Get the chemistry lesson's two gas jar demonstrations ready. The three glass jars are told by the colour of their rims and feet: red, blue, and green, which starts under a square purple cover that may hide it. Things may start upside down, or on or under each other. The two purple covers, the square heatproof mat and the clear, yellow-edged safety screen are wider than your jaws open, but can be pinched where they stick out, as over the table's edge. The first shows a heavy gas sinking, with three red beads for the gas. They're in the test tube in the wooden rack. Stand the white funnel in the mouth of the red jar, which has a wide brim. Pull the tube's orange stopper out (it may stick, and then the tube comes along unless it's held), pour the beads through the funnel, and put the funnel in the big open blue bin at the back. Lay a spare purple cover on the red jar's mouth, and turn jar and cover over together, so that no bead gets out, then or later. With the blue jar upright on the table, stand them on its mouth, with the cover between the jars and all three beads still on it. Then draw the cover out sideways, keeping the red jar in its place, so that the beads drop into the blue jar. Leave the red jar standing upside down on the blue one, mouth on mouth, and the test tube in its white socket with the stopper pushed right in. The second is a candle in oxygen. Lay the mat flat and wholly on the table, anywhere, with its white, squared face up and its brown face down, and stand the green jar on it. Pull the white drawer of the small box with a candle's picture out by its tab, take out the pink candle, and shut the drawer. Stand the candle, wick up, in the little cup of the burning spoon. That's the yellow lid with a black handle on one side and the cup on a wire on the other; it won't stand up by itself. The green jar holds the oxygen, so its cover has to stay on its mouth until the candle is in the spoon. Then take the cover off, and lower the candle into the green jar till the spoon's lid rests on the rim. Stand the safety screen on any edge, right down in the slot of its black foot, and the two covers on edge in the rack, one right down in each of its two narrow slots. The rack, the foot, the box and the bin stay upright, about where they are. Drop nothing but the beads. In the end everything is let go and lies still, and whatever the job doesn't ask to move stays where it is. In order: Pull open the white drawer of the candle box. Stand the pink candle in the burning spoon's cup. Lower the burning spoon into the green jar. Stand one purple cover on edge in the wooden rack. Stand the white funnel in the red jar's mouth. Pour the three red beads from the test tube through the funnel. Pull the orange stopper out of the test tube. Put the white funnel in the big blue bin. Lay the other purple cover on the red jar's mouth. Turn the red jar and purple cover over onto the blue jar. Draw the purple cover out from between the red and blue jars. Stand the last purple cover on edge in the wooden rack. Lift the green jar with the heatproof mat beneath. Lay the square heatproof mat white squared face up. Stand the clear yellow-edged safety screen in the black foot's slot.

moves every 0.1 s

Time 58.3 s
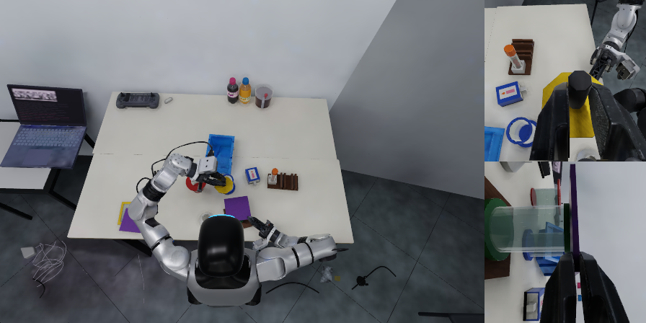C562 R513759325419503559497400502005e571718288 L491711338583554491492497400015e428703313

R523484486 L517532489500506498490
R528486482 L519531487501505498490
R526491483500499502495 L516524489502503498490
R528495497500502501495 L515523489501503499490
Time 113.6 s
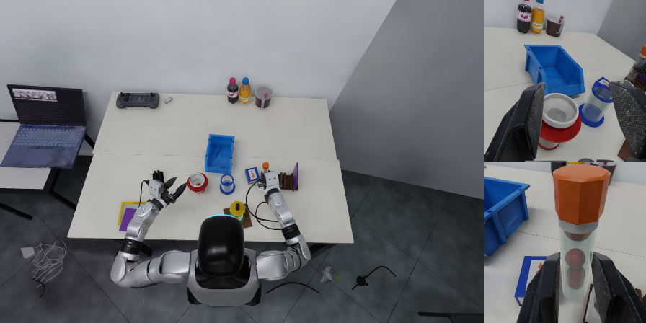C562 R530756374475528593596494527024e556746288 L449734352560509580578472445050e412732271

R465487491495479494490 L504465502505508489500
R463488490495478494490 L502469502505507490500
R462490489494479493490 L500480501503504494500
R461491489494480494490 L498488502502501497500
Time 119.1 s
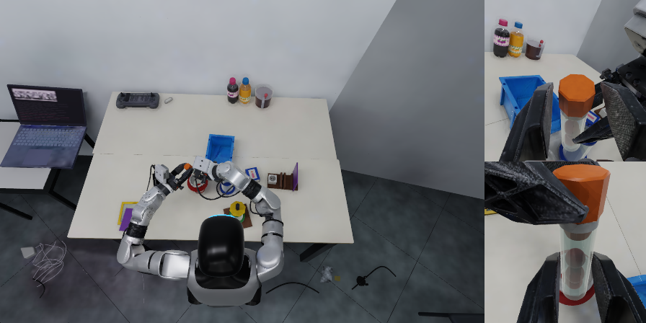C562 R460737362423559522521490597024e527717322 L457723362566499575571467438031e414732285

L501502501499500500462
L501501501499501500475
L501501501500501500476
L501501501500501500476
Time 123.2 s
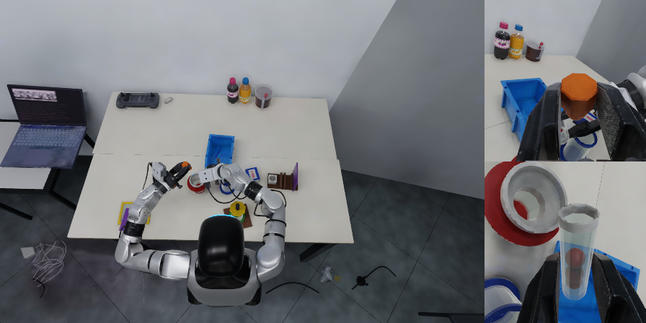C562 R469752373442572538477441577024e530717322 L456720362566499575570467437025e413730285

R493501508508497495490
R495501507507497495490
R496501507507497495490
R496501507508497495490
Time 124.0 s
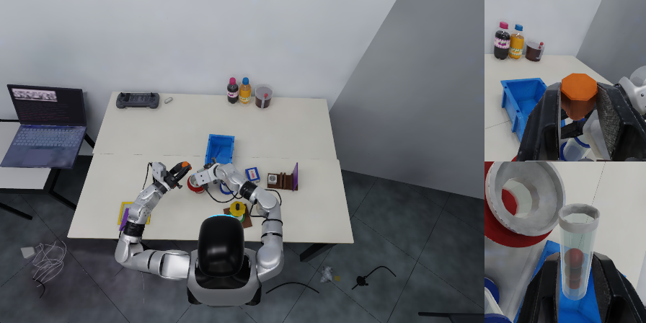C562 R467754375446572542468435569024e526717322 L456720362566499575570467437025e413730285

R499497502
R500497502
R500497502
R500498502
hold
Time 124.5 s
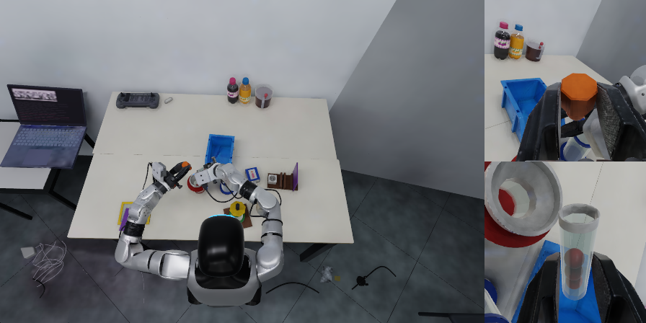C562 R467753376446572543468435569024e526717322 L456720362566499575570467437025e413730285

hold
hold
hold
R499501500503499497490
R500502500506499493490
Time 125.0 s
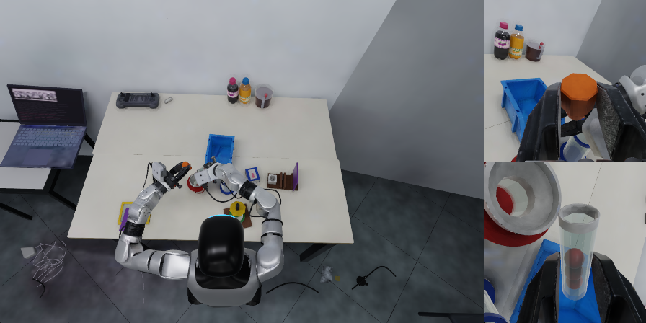C562 R467753376447572545467434567024e525717322 L456720362566499575570467437025e413730285

R500503501511500489490
R500504501513500487490
R500505501514500486490
R501504502514500486490
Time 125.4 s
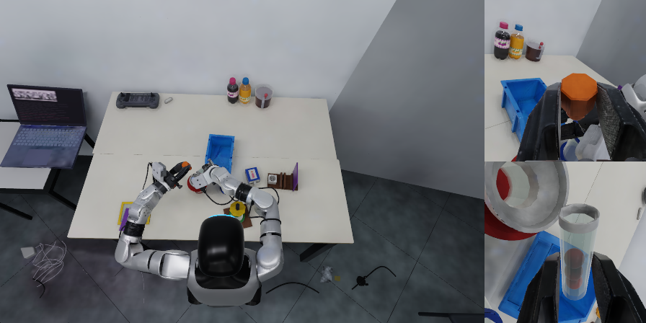C562 R466754376457572555456431557024e523716323 L456720362566499575570467437025e413730285

R501502501512500489490
R502502501510500491490
R502501501507500493490
R501500501506500494490
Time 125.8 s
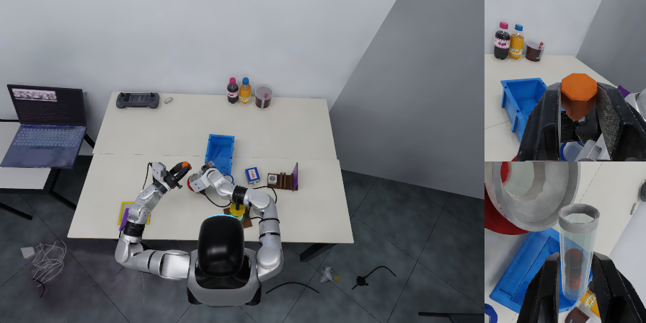C562 R466755376464570562448430549024e521715322 L456720362566499575570467437025e413730285

R501499501505501495490
R501499501505501495490
R501499501505501494490
R502500501506500494490
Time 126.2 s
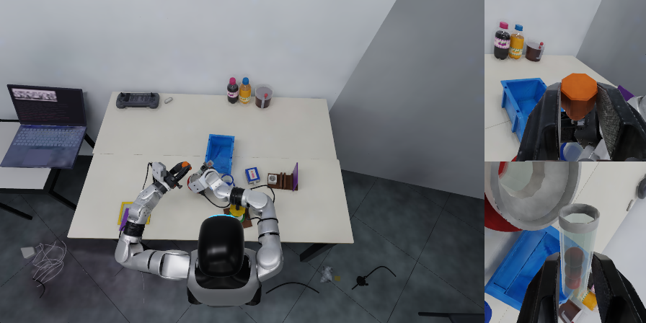C562 R466754376468568566444430545024e520715322 L456720362566499575570467437025e413730285

R502500500506500494490
R503500501505500495490
R502499501505501495490
R502499501505501495490
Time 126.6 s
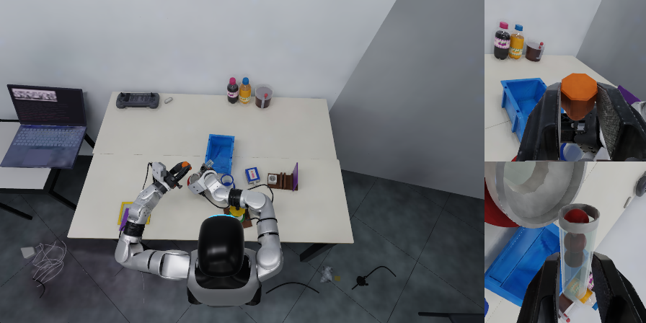C562 R466754376471566570440431541024e518715322 L456720362566499575570467437025e413730285

R501499500506501495490
R503499501506501495490
R502499501506500494490
R503499502505500494490
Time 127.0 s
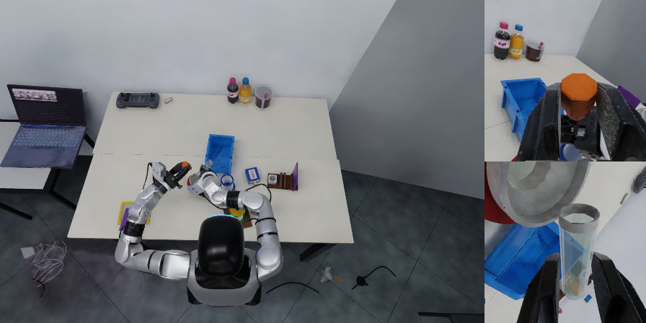C562 R465753376475563574436432536024e517714322 L456720362566499575570467437025e413730285

R502500501503501496490
R502501501
R503501502
R503500503
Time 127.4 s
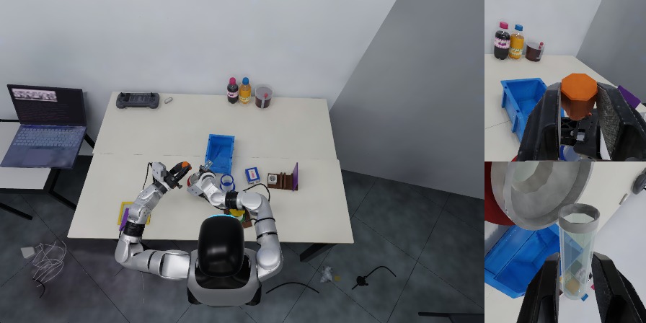C562 R465753375476562574435433535024e516714322 L456720362566499575570467437025e413730285

R503500502
R503500502
hold
hold
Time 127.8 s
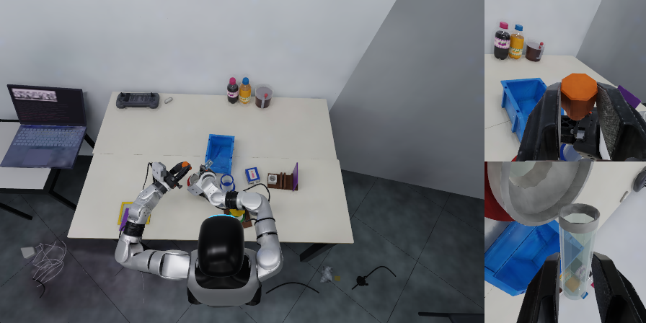C562 R466753376477562575435433535024e516714322 L456720362566499575570467437025e413730285

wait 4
R501500500497500503490
R501499500494500506490
R499499499489500511490
R496498497485499515490
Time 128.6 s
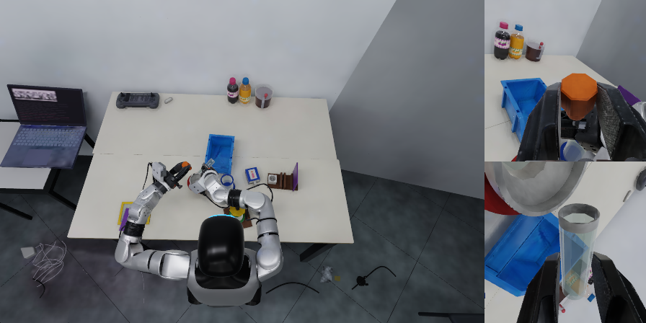C562 R467753377473565571440431540024e519714322 L456720362566499575570467437025e413730285

R497497496483499517490
R498496497483500517490
R499495493483502517490
R500494490483503517490
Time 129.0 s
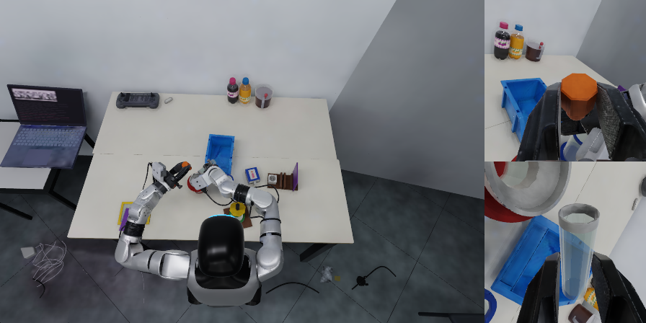C562 R469752377463571560453430555024e524714323 L456720362566499575570467437025e413730285

R503493488483505517490
R502492487483505517490
R500491486483505517490
R501490487483505517490
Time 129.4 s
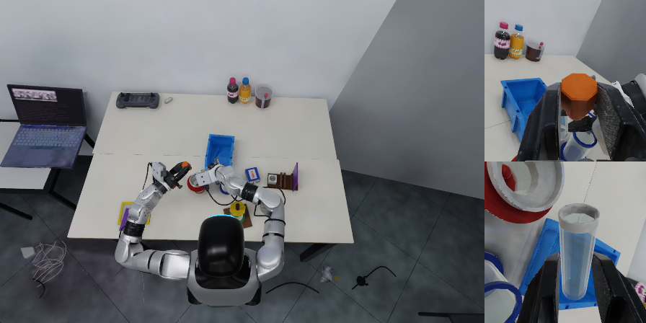C562 R472751374455574550470435570024e529715323 L456720362566499575570467437025e413730285

R499490486483505517490
R498490486483505517490
R494490485483505517490
R492489486483506518490
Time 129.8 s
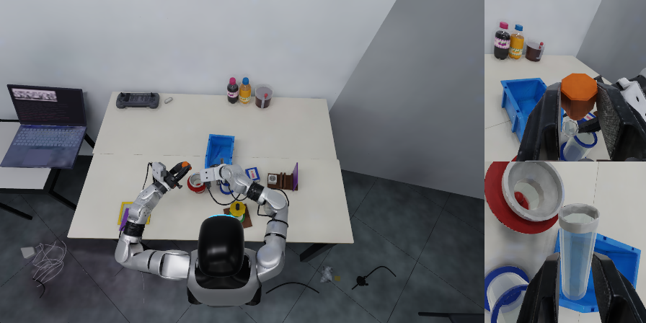C562 R473749371446574540487446583024e533716322 L456720362566499575570467437025e413730285

R489489486483506518490
R487488487484506518490
R484488487484505517490
R481488486484505517490
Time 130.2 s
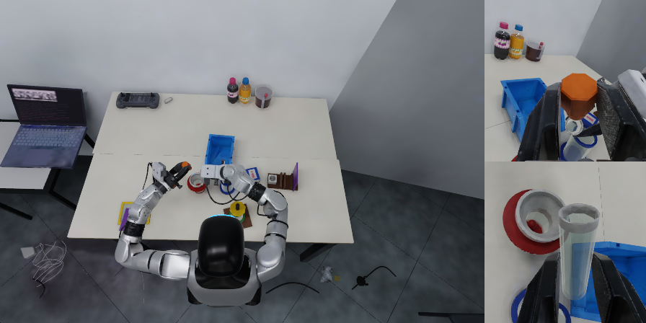C562 R471747368437571532503461592024e533718322 L456720362566499575570467437025e413730285

R479488486484505517490
R480488487484505517490
R485490490489503513490
R486491491490503511490
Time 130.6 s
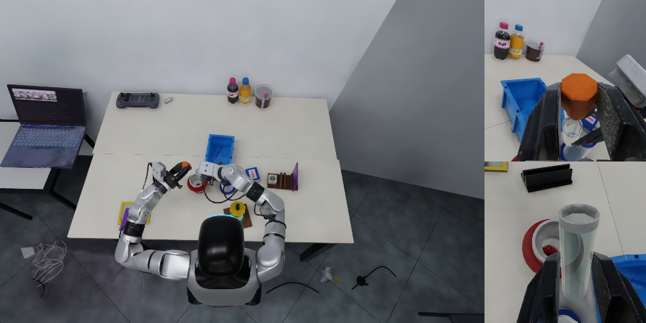C562 R466745365429565527515477596024e531720322 L456720362566499575570467437025e413730285

R486491490490502511490
R486492490491502510490
R487487492493501509490
R486483492494500507490
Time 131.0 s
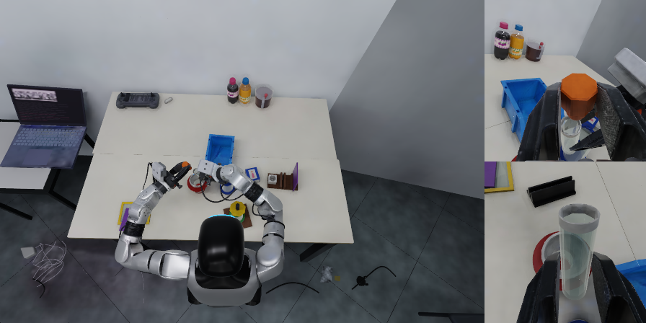C562 R464744364425562524521487597024e529721321 L456720362566499575570467437025e413730285

R488486493496499506490
R491489494498499504490
R493492494499498503490
R494494494499498503490
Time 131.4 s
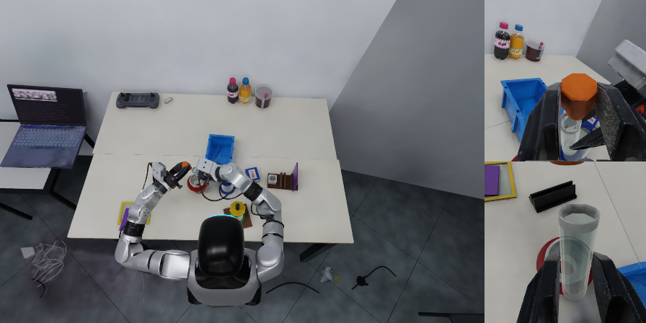C562 R463743364425561524522490597024e528721322 L456720362566499575570467437025e413730285

R493493494500497503490
R493493494500497503490
R494494495500498503490
R495495496
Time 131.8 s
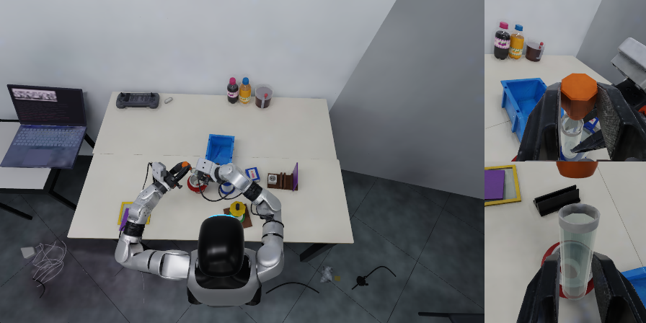C562 R462741363423560522521491597024e528721322 L456720362566499575570467437025e413730285

R497497498
hold
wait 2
R499496499
R498492499
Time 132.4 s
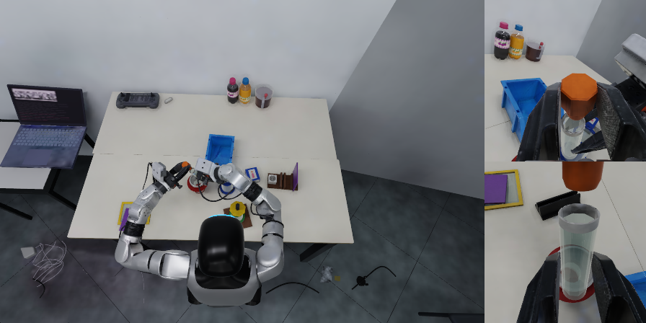C562 R461740362422559522520491597024e528720322 L456720362566499575570467437025e413730285

R498490499
R498490499
R498492500
R498493500
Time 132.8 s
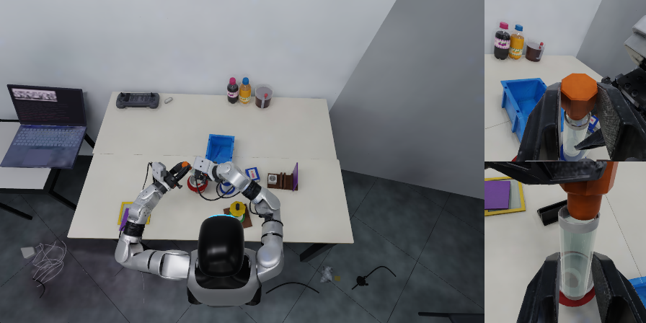C562 R459736362422558522520490597024e527718322 L456720362566499575570467437025e413730285

R498494501
R497492500 L501501500
R497494500
R498494500 L501502500
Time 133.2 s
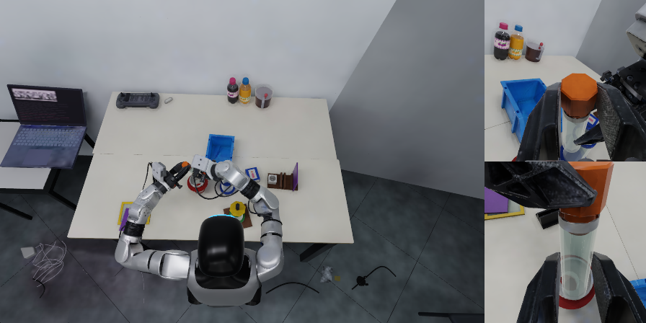C562 R458734362422558523521490597024e526716323 L456720362566499575570467437025e413730285

R498494500 L501503500
R498494500 L501503500
R499496500 L502503500
R499497500 L502503500
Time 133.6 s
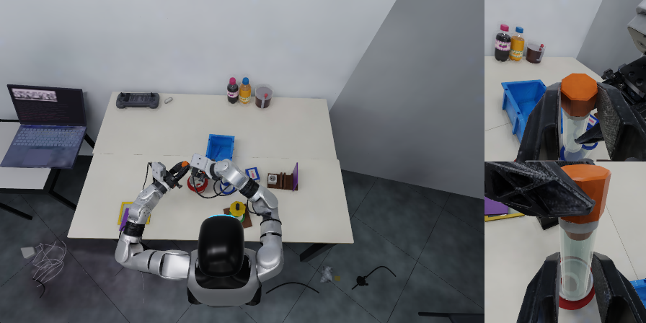C562 R458733362423559523521490597024e525715323 L455719362566498575571467437025e413730285

R499498500 L502504500
R499498500 L502504500
R499497500 L502503499
R499497500 L502503499
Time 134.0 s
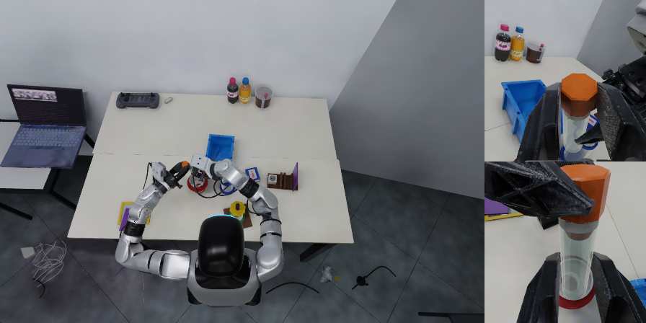C562 R458733362423560523522491597024e525715323 L456720362566498575571467437025e413730285

R499497500 L501502499
R499497500 L501502499
R499497500 L501502499
R499497500 L501502499
R499498500 L501502500
R499498500 L501502500
R499498500 L501502500
L501502500
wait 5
L500501499499500500524
L500501499499500500524
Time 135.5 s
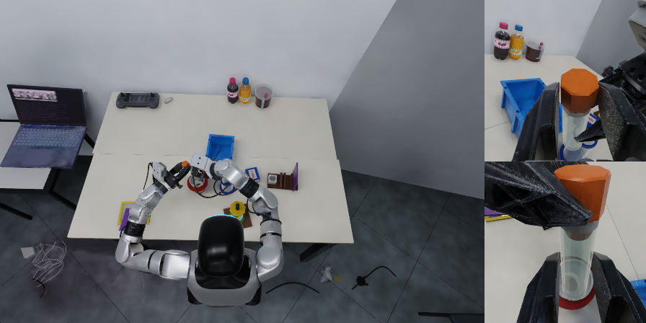C562 R457731362422558523521490597024e525715323 L456722362567501575570466438036e413730285

L500500500500499500519
R505511500497502497490 L497489502504498499500
R505510500498502497490 L497490502504499500500
R505509500498501497490 L497491502503499500500
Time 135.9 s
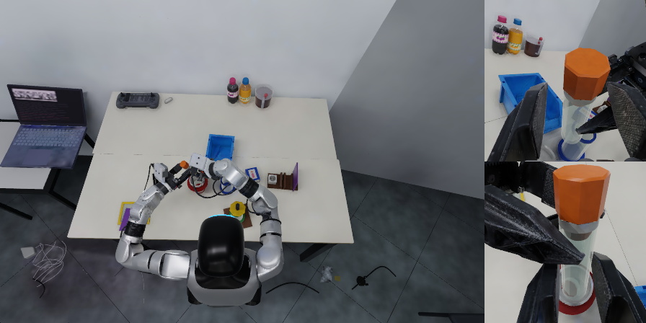C562 R457731362421558522520490597024e524714323 L457722362567501574570466437046e413730285

R504507501 L497494501
R503505502 L497497501
R503503503 L498499501
R502502502 L490501491
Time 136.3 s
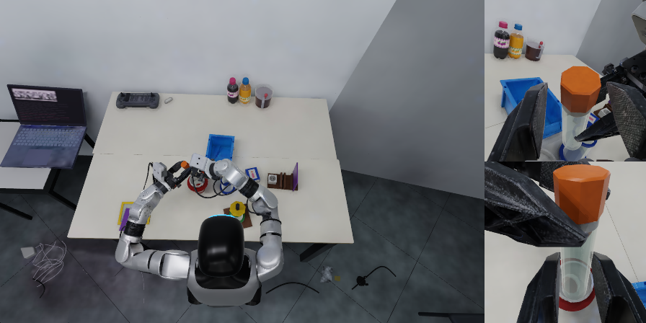C562 R458732362422559522520490597024e525715323 L456721362566500575571467438046e413730284

L482502481
R511503505501505501490 L477507477499497503500
R521507508502510503490 L478509479500495506500
R530509510503514505490 L484517491499492510500
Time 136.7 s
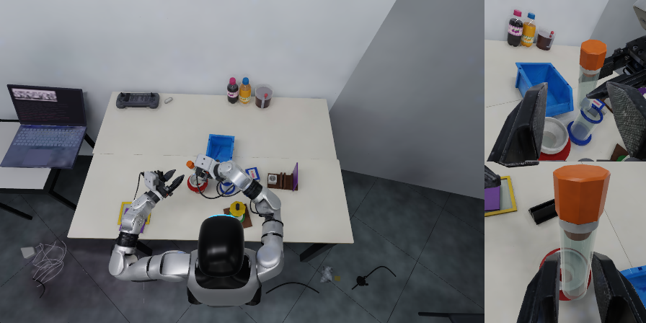C562 R463736364424559529529490595024e529718322 L447726355562506579576467443047e411729275

R532505511505515506490 L490520502499491513500
R526500509505512505490 L496519507498492511500
R526500509505512505490 L496526504496492511500
R529502510505513506490 L496529501495491511500
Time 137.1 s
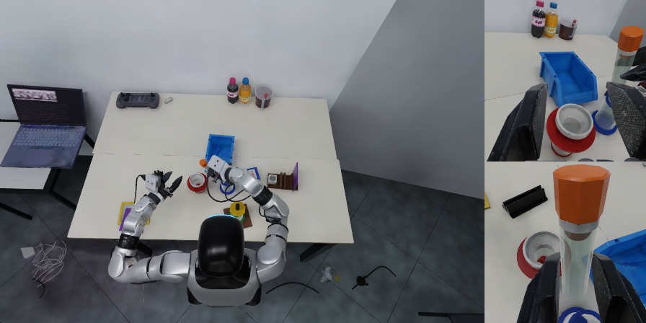C562 R475739368428554544545488589024e536726319 L444732357551515585585478453047e411729274

R529503511504513506490 L497527499495492510500
R529502512505514506490 L497528495495492510500
R530502513506514506490 L497529491495491511500
R529501512506513506490 L497527490495492510500
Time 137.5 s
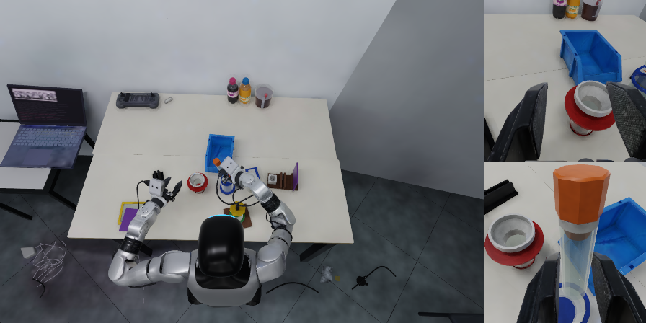C562 R486744371434549557560489579024e543733314 L442741355539526588592486464047e411730271

R531500511506514506490 L499524489496493510500
R533501511507515506490 L498524487496493510500
R531501511506514505490 L499522487496494508500
R532501510507515504490 L500518489497495507500
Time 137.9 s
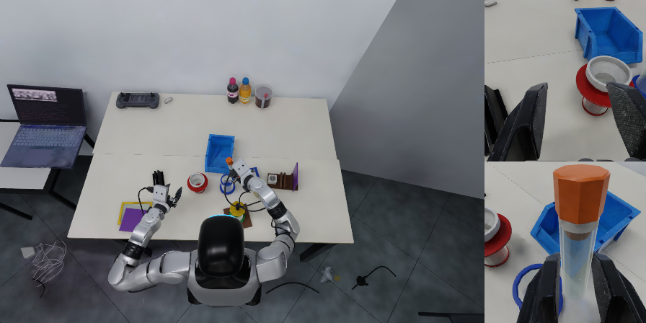C562 R497747374442543569573490567024e547739307 L441748352528533590596495472047e412730268

R534502509507516505490 L500516491498496506500
R532502507506514504490 L500515491498497505500
R533500506507514505490 L501510494498499503500
R536502504507516505490 L503506496
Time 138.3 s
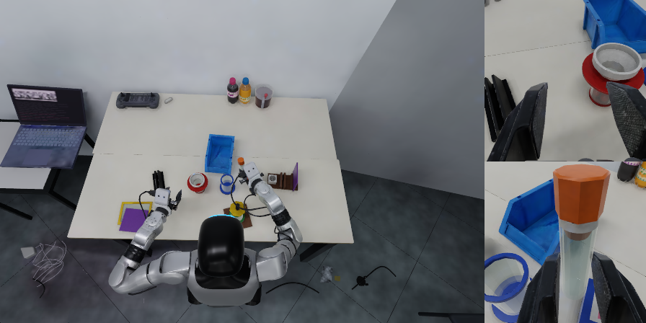C562 R509751375454538580584491553024e550743301 L440751350523535591597500476047e412731266

R532503503506514504490 L503504497
R533500503507515504490 L503504497
R534502502507515504490e498514480 L503504497
R532503501506514504490 L503504497
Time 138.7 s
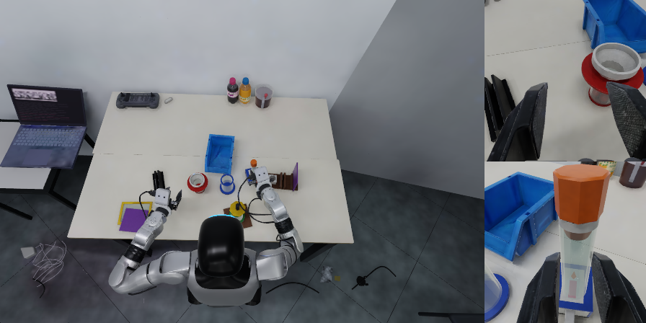C562 R521755376468533589593494536024e551748293 L440751350523535591597500476047e412731266

R532502501506514504490 L502504497
R535503501506515504490 L501503498
R532506500505514504490 L501502499
R529505500505513503490
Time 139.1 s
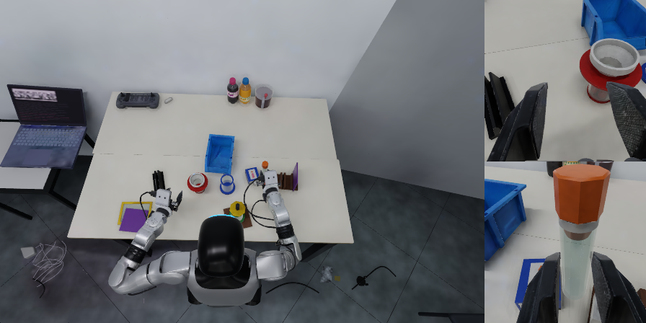C562 R532758376482527595598497519024e550751288 L440752349523536590597500475047e412731266

R525504500504511503490
R522504500504510502490
R518503500503508502490
R511502499503505501490
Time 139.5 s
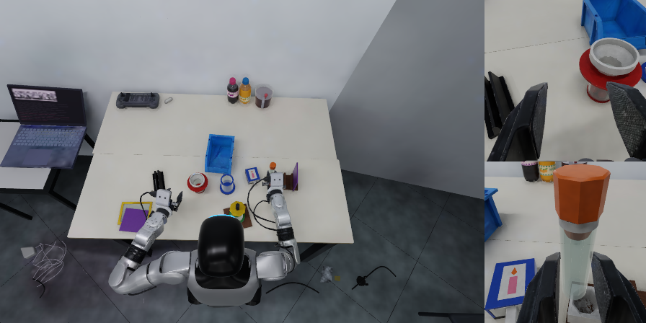C562 R540759376492524597600499508024e549752286 L441752349523536590597500475047e412731266

R507503499502503500490
R504506499501502500490
R503507499
R502507498501502500490
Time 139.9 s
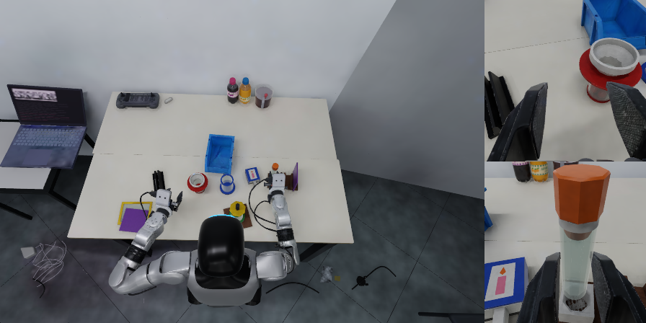C562 R542761376496523597600500505024e548753285 L441752349523536590597500475047e412731266

R502507498
R501507499
R500504499
R498502498
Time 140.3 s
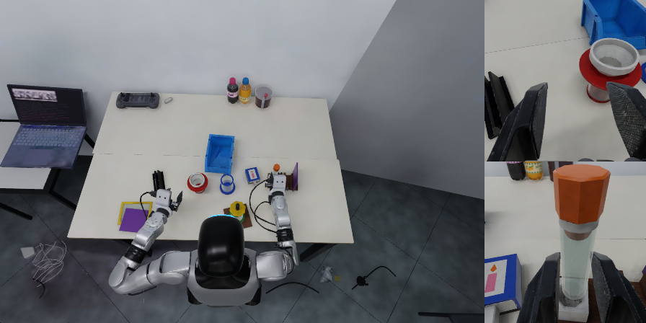C562 R543763376498523597600500503024e547753285 L441752349523536590597500475047e412731266

R497500498
R497500498
R496499499
R497500499
R497500499
R496499499
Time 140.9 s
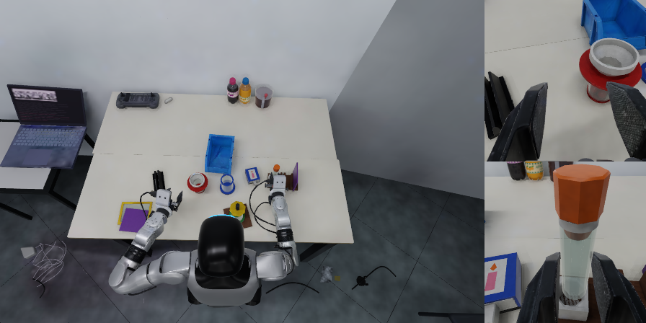C562 R543764375497522597600500503024e547753285 L441752349523536590597500475047e412731266

R497499500
hold
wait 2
R500502499500501501490
R500503498
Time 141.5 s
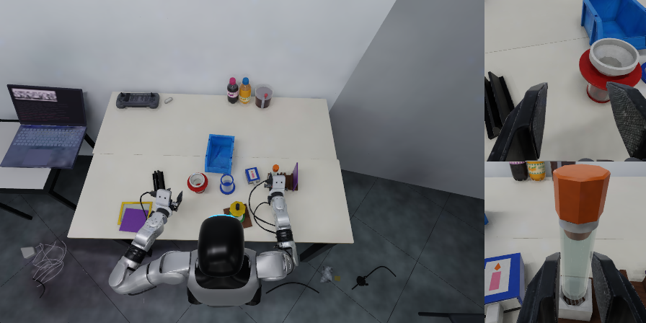C562 R542764375497522597600500503024e547753284 L441752349523536590597500475047e412731266

R500504498
R501505499
R501506499
R501508499
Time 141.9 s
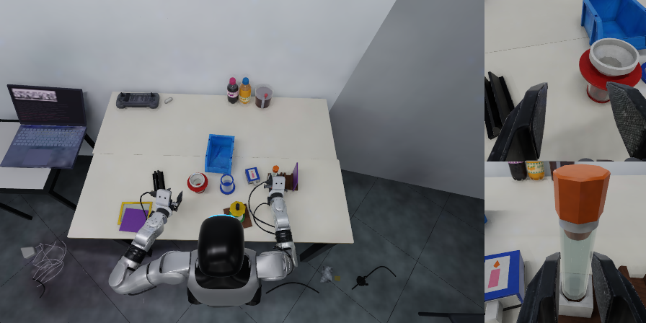C562 R543765375497522598600500503024e547754284 L441752349523536590597500475047e412731266

R500508499
R500509500
R501510500
R501512499
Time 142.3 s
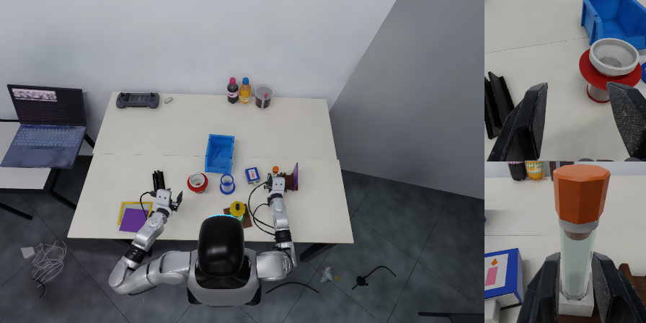C562 R543767375497521598600500502024e546754284 L441752349523536590597500475047e412731266

R500511499
R500507499
R500504499
R500504499
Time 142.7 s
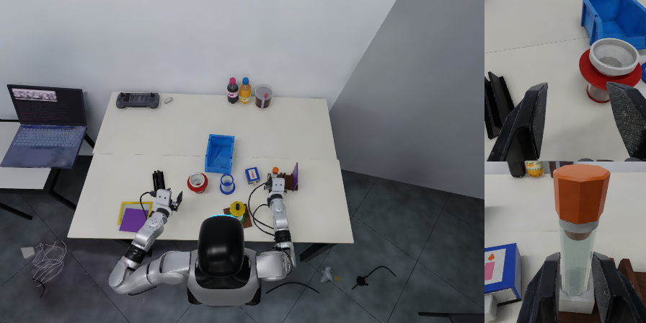C562 R543768375498521598600500502024e546754284 L441752349523536590597500475047e412731266

R500503499
R500503499
R500503499
R500503499
R500503499
R500502499
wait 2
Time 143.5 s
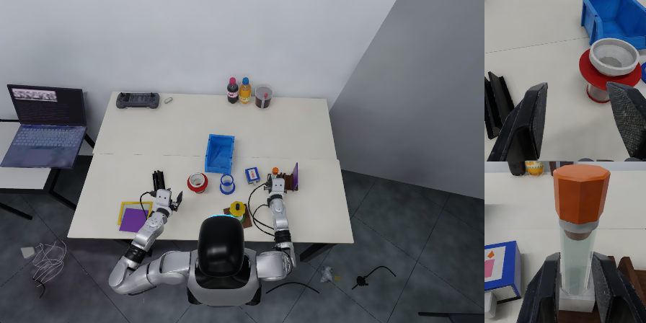C562 R543769375497522598600500503024e545754284 L441752349523536590597500475047e412731266

hold
hold
R500505501 L503500502497503501536
R500510502 L506500504495507503536
R500508502500500500523 L511502506490512504524
